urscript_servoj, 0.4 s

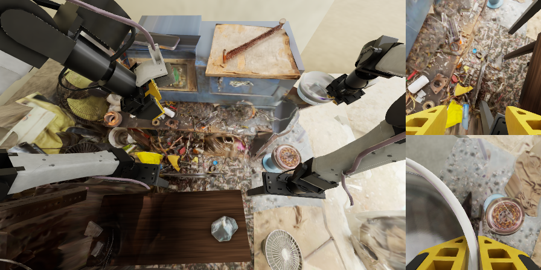R joints -24 98 69 -39 11 35, 342 -495 118, 26 -31 -92, -86 -50 -7, 6. L joints -37 63 79 -83 14 26, 145 148 292, 16 -43 -89, -92 -40 2, 48. Camera -81 -2 586, 43 7 -90, 8 -100 -4
servoj([-0.4194, 1.7120, 1.2021, -0.6889, 0.1864, 0.6046]) # right
rq_move(240) # right
servoj([-0.6488, 1.1067, 1.3853, -1.4436, 0.2505, 0.4574]) # left
rq_move(125) # left

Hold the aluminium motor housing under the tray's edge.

servoj([-0.4174, 1.6740, 1.2338, -0.6811, 0.1835, 0.6088]) # right
rq_move(255) # right
rq_move(126) # left
